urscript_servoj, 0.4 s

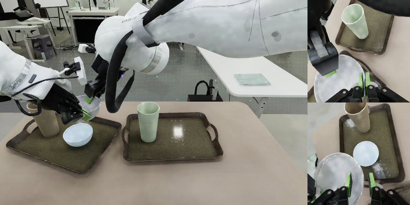R joints 35 13 14 -102 27 141 -28, 446 171 236, 6 57 -82, 88 -41 -23, 35. L joints -28 -48 -3 -162 -23 148 57, 356 172 229, 39 -42 -82, -89 -38 -23, 7. Camera -81 -25 568, 83 -2 -55, -2 -100 2
servoj([0.6112, 0.2193, 0.2393, -1.7803, 0.4740, 2.4547, -0.4911]) # right
rq_move(152) # right
servoj([-0.4904, -0.8329, -0.0455, -2.8322, -0.4055, 2.5916, 0.9929]) # left
rq_move(236) # left

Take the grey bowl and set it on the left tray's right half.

servoj([0.5816, 0.2013, 0.2237, -1.7066, 0.4580, 2.3442, -0.4938]) # right
rq_move(137) # right
servoj([-0.4426, -0.8598, -0.0551, -2.8426, -0.3899, 2.5807, 0.9550]) # left
rq_move(254) # left
